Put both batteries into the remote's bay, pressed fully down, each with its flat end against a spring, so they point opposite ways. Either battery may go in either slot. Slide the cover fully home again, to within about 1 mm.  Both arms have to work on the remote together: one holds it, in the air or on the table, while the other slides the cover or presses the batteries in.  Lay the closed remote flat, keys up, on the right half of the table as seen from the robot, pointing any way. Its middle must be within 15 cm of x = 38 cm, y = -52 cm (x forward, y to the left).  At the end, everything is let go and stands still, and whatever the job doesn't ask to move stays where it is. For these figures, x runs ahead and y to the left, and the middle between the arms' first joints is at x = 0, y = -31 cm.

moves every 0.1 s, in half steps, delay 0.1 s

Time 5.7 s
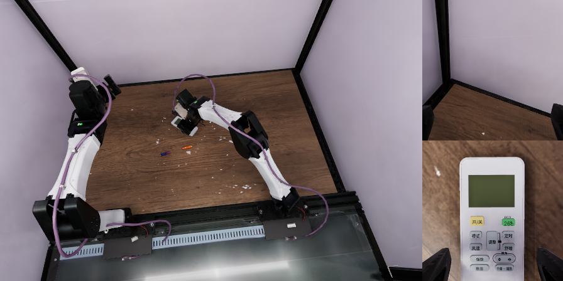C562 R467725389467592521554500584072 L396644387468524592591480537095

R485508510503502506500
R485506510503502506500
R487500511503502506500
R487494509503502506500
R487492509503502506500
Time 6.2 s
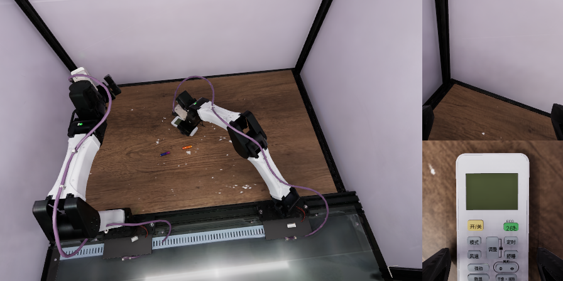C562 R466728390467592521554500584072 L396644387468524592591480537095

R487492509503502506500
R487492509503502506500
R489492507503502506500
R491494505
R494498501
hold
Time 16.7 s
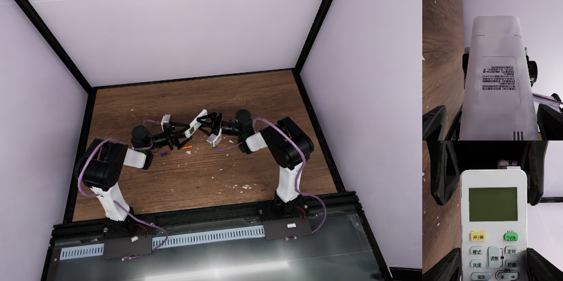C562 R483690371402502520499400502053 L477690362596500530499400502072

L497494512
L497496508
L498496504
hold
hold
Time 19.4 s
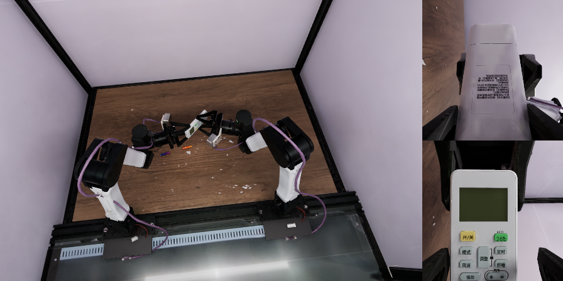C562 R483689371402500520500400500074 L477690363595500532499400502053

R564508483494500497500 L496500500504500502490
R581500475494500499500 L494502501507500505490
R576484470 L494504501509500507490
R555474462492496503500 L488516503516498518490
R537476456479494504500 L481526504523496527490
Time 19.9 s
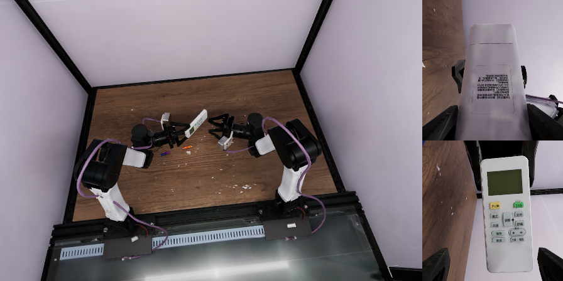C562 R496693369403504524498400507074 L477689363595500532501400497053

R524486448466494502500 L473534505528496535490
R520498448456494499500 L467542504532496540490
R516510449448498496500 L466554502531498544490
R514518449444498494500 L466558498531502546490
R512522449443500491500 L465560492531506546490
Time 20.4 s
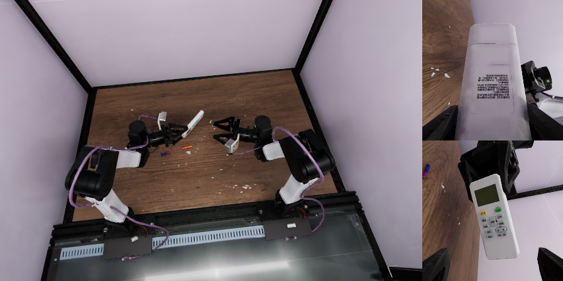C562 R500689361402505521499403523074 L473691364593511535520405477053

R510526449441500491500 L465558486533508546490
R506530448441502489500 L466554482533512546490
R504534448441502487500 L466552478533516544490
R498536445441504487500 L465552472533520544490
R496538445441504485500 L465550468533522542490
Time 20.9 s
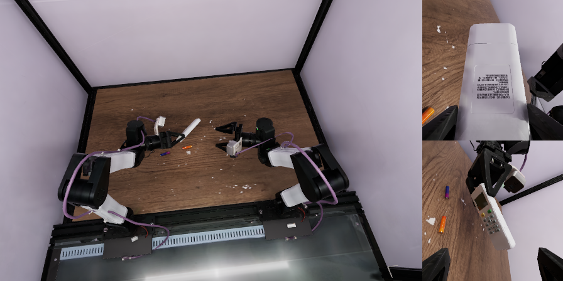C562 R502690354403514518497413549074 L467700361589528536542420457053

R496542445444506483500 L468546464532526540490
R496544447444508482500 L468542460532530540490
R494544447446508482500 L469540454530534538490
R492546447446508482500 L470538448530536536490
R492546449448510480500 L470536442529538531490
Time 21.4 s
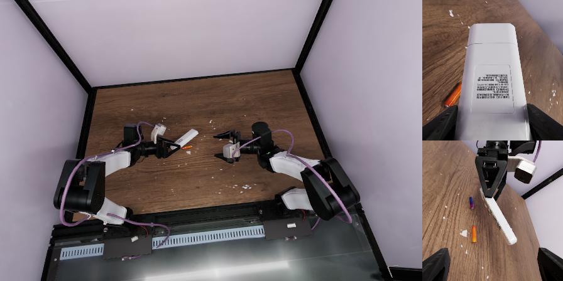C562 R500693345404525515493430571074 L461708354585543531552444436053

R490548449450512478500 L473536437529540529490
R488546448452512478500 L474534431527544525490
R488544450454514477500 L476534425526546523490
R487544454456514477500 L477532419522548521490
R485542456458516477500 L479530415520548516490
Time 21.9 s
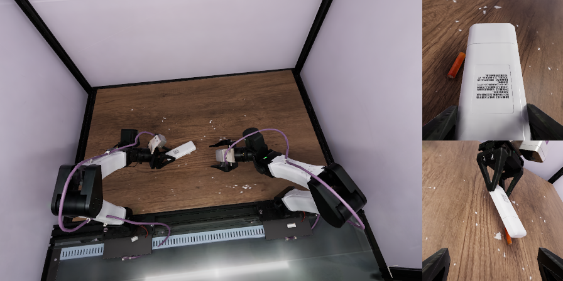C562 R497699337408538511491452587074 L456713345581554522543469415053

R481538458460516477500 L482526409521550512490
R476534461464518478500 L484522408519550510490
R474530465466518476500 L487520400517552506490
R469528470470520477500 L488518396514552502490
R465528472472520477500 L490518396512550497490
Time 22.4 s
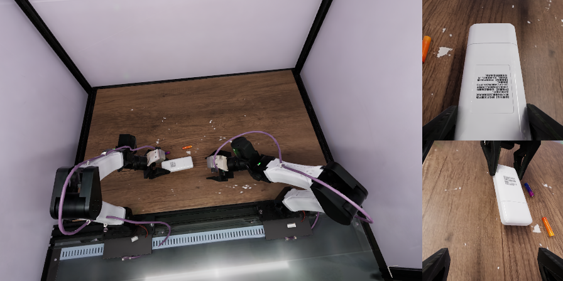C562 R492706327414551506492475596074 L452718333579560511519492402053

R463530472472522477500 L493518399509548495490
R461530471474522477500 L498530415503538494490
R461526475478522479500 L502536434495526493490
R469516486486518484500 L504534450487514492490
R473512491489516487500 L504530462483506492490
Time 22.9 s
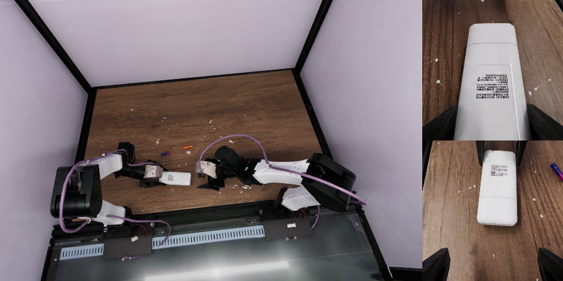C562 R485713320423564503497492600074 L450722322578562499494506400053

R477508493491514489500 L505522474485500490490
R475508489493512489500 L504518478483498490490
R477506489495508491500 L504516478483498490490
R481504492497508492500 L504516478481498492490
R484500496499506494500 L505516476481498494490
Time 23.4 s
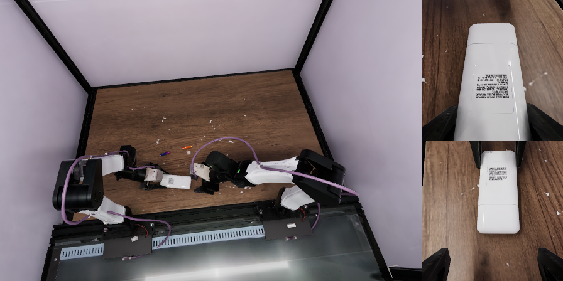C562 R481716317428569504504498600074 L450726321579561498492507401053

R485498494498504496500 L503516476480498496490
R483500492498504496500 L501518476482498496490
R483502490499504494500 L501520476482498498490
R485498492 L501520476482498498490
R488494497 L499518476482498498490
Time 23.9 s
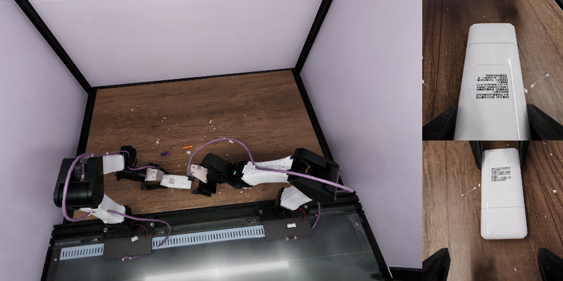C562 R479718316430571504507501600074 L450726321581559498492507401053

R492492501 L499518476480498500490
R492492499 L499518476480498500490
R492492499 L499518476480498500490
R492492499 L497516475482498502490
R494492499 L496512479486498502490
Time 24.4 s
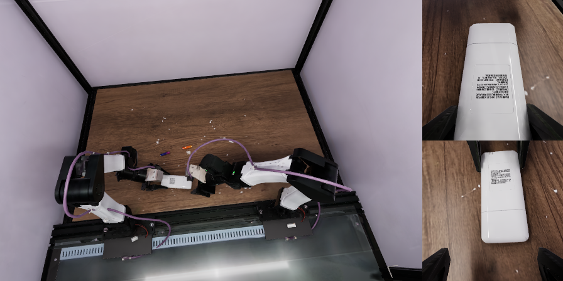C562 R479718316430572505508501600074 L451727321582557497493505400053

R498496500 L496512481489500505490
R500502498 L496512481489500505490
L496510483491500507490
L496510483491500507490
L496510485491500507490
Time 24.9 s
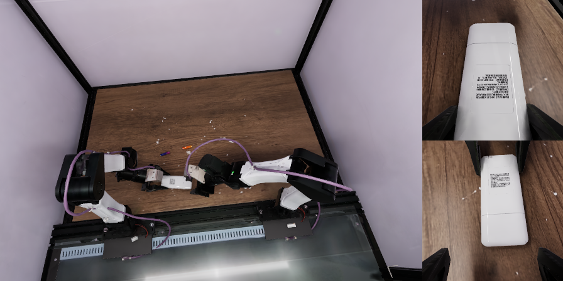C562 R478717316431572505508501600074 L451727320583556497494504400053

L496510485491500507490
L495510487493502507490
L495510487493502507490
L495510487493502507490
L493510487493502507490
L493510489493500507490
L495510491495500507490
L495510493497502506490
